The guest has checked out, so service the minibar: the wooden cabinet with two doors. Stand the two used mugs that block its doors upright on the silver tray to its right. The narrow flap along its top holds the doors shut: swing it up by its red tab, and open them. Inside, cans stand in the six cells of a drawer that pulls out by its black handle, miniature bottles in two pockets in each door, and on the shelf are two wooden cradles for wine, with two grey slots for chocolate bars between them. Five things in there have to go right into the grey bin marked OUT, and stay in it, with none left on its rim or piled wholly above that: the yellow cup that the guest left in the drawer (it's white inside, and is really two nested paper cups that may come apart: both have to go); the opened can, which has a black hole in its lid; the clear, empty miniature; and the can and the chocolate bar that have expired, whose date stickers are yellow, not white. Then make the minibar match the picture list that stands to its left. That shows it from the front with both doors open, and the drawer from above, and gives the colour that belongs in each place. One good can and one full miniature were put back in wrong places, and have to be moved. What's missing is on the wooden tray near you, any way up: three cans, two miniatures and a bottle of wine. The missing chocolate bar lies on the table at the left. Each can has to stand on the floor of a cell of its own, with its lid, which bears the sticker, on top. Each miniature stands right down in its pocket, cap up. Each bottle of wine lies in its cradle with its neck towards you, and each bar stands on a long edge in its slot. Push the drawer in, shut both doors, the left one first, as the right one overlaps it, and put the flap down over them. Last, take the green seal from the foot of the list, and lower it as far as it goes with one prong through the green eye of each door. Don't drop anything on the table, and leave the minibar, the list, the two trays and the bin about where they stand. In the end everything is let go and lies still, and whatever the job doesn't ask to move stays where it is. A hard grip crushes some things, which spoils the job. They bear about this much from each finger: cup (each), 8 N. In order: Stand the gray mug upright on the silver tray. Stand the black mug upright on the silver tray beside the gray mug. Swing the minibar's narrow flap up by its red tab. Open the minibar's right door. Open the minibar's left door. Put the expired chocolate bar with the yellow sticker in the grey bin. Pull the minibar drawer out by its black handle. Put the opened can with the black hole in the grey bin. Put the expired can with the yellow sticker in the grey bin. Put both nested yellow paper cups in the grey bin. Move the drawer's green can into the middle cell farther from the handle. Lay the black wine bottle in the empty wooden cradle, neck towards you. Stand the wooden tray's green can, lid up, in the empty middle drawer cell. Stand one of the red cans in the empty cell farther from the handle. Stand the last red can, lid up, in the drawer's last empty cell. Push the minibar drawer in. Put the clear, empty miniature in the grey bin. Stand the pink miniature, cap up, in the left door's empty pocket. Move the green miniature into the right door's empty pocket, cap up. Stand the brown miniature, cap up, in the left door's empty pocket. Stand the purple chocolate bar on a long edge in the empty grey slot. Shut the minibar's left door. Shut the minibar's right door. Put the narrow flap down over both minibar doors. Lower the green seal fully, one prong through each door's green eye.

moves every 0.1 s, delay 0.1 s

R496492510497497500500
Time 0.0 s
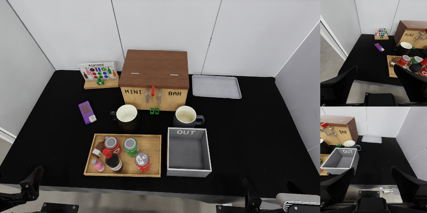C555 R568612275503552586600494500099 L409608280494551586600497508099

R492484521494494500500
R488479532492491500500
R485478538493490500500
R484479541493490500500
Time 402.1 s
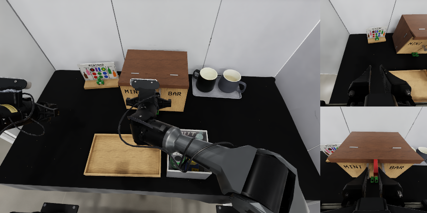C555 R492614351501548588600499499023 L415602327503572570600500496022

R504496500
R503496500
R503496500
R503496500
R503497501
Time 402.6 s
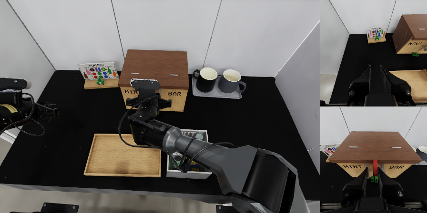C555 R492615351501548588600499499023 L415602327503572570600500496022

R502497501
R501497500
R500498500
hold
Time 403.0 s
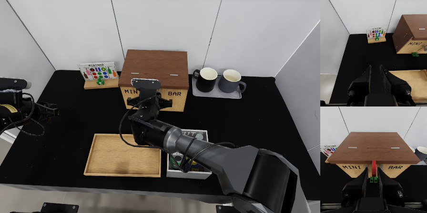C555 R493614351502548588600499498023 L415602327503572570600500496022

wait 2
R498493487 L505500513502502499500
R498487475 L510501526505503498500
R504480473 L514500538507504496500
R508478477499499501500 L517499544509505496500
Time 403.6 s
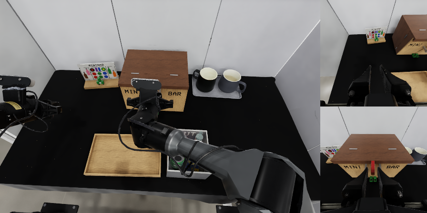C555 R493610348503546589600499498023 L416603331504571570600499495022

R513477483 L518498545510505496500
R510486489 L513498531508503497500
R515489495498501500500 L512499531508502497506
R521491500 L512500535509502497506
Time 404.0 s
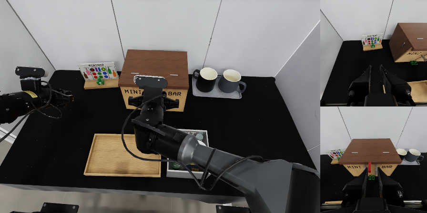C555 R497602343502546589600501498023 L421605343510566575599495491024

R527489503497501499500 L514501543510502496500
R521492503 L510500531508502497500
R524496502496501499500 L509501531508501497500
R530499501494501499500 L509503534509500498500
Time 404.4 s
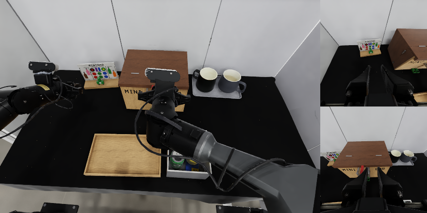C555 R505598344504547588600500495023 L424607354513560579599492489028

R538499501492501499500 L510506541510499497500
R526500500494500500500 L507503530508499498500
R525503498494500500500 L505505529508498498506
R528506497493499500500 L504507532509498499506
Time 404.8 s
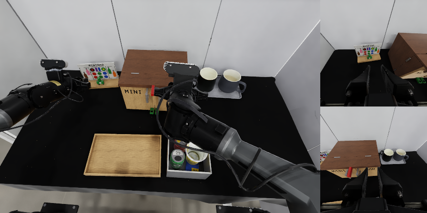C555 R517596344508552585600498491023 L427611364514554583599491489029

R536507496491500499500 L505511538510497499500
R526505497493500500500 L504507528508497499500
R525506495493499500500 L502509527509496500500
R529507493492499501500 L500512529509495501500
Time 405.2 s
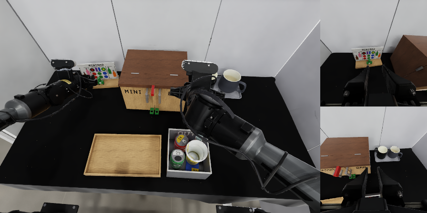C555 R529597342511559580599497489023 L428616374512548587599490492033

R535509491491499501500 L498517533510493502500
R525506493494499501500 L498512525508495501500
R524507492495498502500 L496514521508494502500
R526507490494497502500 L495516522508493503500
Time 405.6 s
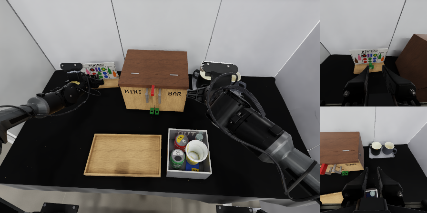C555 R541598339512565575599496487023 L428624383506542590600492497033

R532508487493497502500 L494521524509491505500
R522506491495498502500 L495515518506493504500
R522506489497498503500 L495510512505494503500
R525506487498497504500 L495506510505495503500
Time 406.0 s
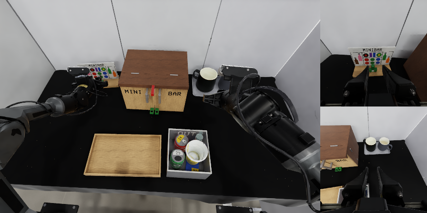C555 R551600334512570570599496487023 L426632389498538593600496504033

R531506484497497504500 L494508510506495504500
R521503489498497503500 L496506507505496503500
R519502489500497503500 L497501504503498502500
R519501489502497503500 L499495502
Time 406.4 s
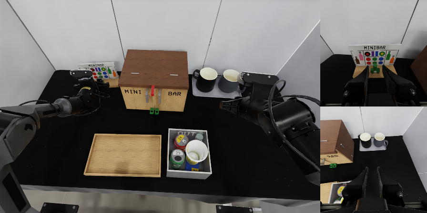C555 R562602329509573567599498488023 L425636391493534594600499508033

R519501489503498502500 L500493501
R516500491503498502500 L500494501
R511499495503498502500 L500494501
R509498497504498502500 L500494501
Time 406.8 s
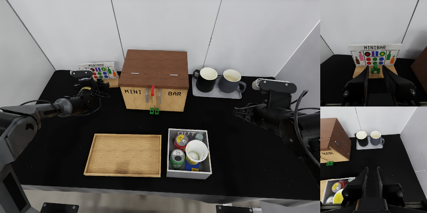C555 R569603324508573568599500488023 L425636391492534594600499508033

R506498498504498502500 L500495500
R505497499504499502500 L500496500
R504497500504499501500 L500497500
R504497500504499501500 L500497500
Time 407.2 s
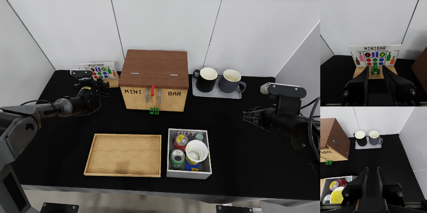C555 R573603321507572569599501489023 L425636392492533594600500508033

R504497500504499501500 L500497500
R504497500504499502500 L500498500
R502497502504499502500
R499497504503499501500
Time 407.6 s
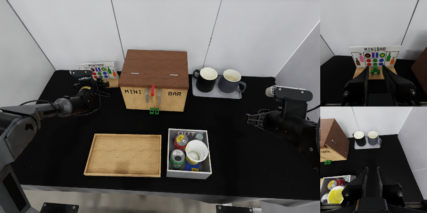C555 R575603320507571570599501489023 L425635392492533594600500508033

R498497505503500501500
R498496505503500501500
R498497505503500501500
R498497505503499501500
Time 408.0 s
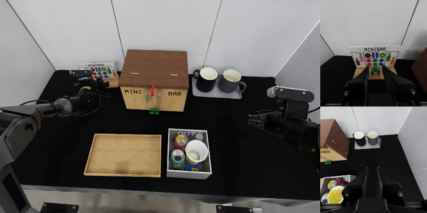C555 R575603320507571570599501489023 L425635392492533594600500508033

R498497504
R498499503
R499500501
hold
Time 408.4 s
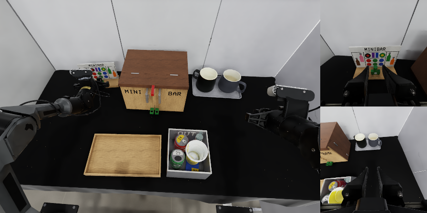C555 R575602321506569572599502490023 L425635392492533594600500508033

hold
hold
hold
hold
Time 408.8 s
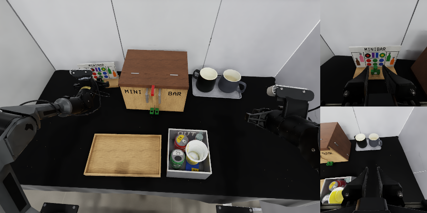C555 R574602321506569572599502490023 L425635392492533594600500508033

L499506505
L499513511500499500500
L498519515
L497525515499498500500
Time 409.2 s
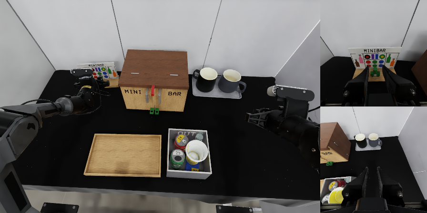C555 R575602321506569572599502490023 L425635394492531595600499509033

L497524513
L497521512
L496515507
L496510503
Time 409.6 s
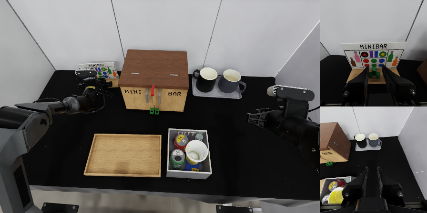C555 R575602321506569572599502490023 L426641398491532594600500510033

L496507501500499500495
L496506501500499500495
L497506501500500500490
L498505500499500500490
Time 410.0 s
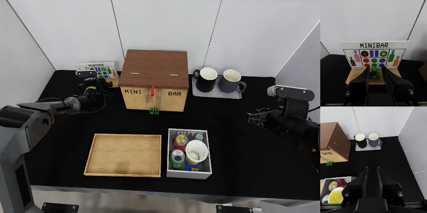C555 R575602321506569572599502490023 L425642398491532594599499510027

L499503500499500500490
L500502500499500500490
L500502500500500500491
L500502500499500500493
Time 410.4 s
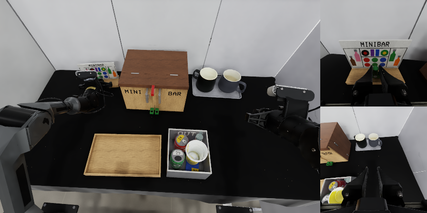C555 R575602321506569572599502490023 L425643398491532594599499510014

L500502500499500500495
L500502500499500500495
L500493499499500500505
L500484499
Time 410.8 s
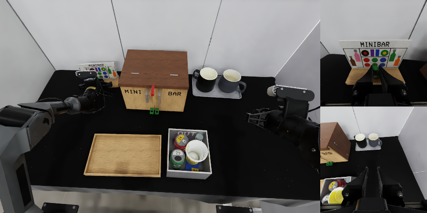C555 R575602321506569572599502490023 L425643399491532594599499510013

L500478499
L500472499
L500477499
L500485500
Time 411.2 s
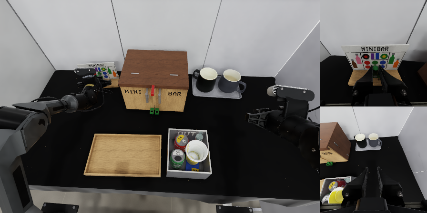C555 R575602321506569572599502490023 L425638398490533594599500510013

L500491500
L501493500
L501493500
L501493500
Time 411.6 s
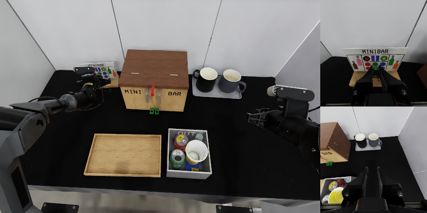C555 R575602321506569572599502490023 L425637398490533594599500510013

L501493500
L501495500
L501498500
hold
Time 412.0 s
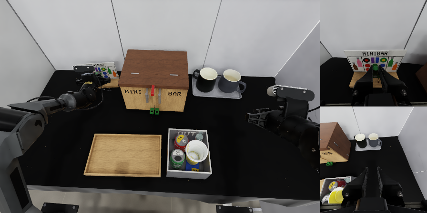C555 R575602321506569572599502490023 L425636398491533594599499510013

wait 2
L506498488501499499500
L513497477502497498500
L515499465502495497500
L515502459502493497500
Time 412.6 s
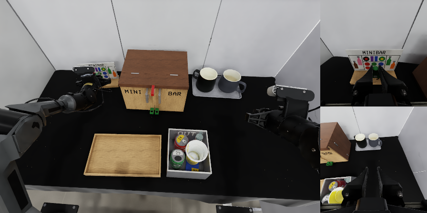C555 R575602321506569572599502490023 L427634394490532594599498511013

L511504462501493498500
L506506461501492498500
L504507459500491498500
L503507455499490498500
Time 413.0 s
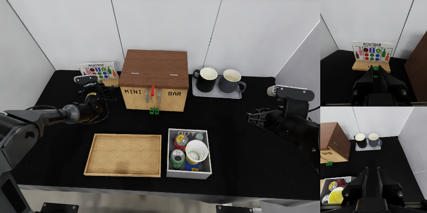C555 R575602321506569572599502490023 L431635382484532593598495518013

L502506466499492498500
L506505467499493500500
L511505465499495501500
L516505459498495501500
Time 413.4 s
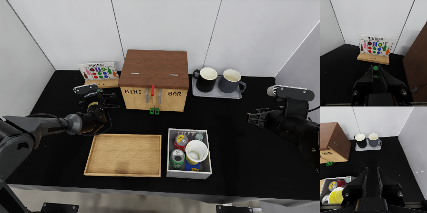C555 R575602321506569572599502490023 L433636371477534591596492527013

L511504469499497501500
L516503475499499502500
L524503478499502502500
L532503476498504502500
